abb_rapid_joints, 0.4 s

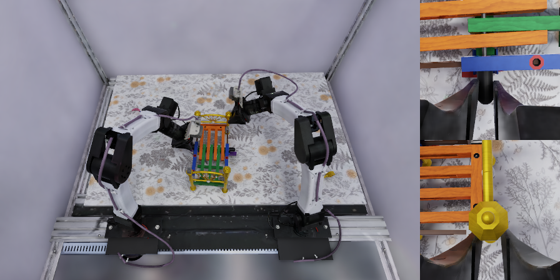R joints 15 119 88 -28 -57 -52, 422 -58 103, 6 89 -46, 100 -8 -2, 20. L joints -19 104 70 -44 43 74, 314 107 67, -7 -70 -71, -99 12 -2, 15. Camera -180 10 949, 51 2 -86, 0 -100 -2
T_ROB_R: MoveAbsJ [14.9,119.5,88.4,-27.6,-56.7,-52.2], vmax, fine, tool0;
T_ROB_R: g_MoveTo 19.7;
T_ROB_L: MoveAbsJ [-19.2,104.5,70.3,-43.5,43.0,73.7], vmax, fine, tool0;
T_ROB_L: g_MoveTo 15.0;

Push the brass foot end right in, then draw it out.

T_ROB_R: MoveAbsJ [15.3,117.1,84.5,-25.6,-54.9,-51.6], vmax, fine, tool0;
T_ROB_R: g_MoveTo 35.9;
T_ROB_L: MoveAbsJ [-19.3,104.4,70.3,-44.0,43.0,73.7], vmax, fine, tool0;
T_ROB_L: g_MoveTo 0.0;
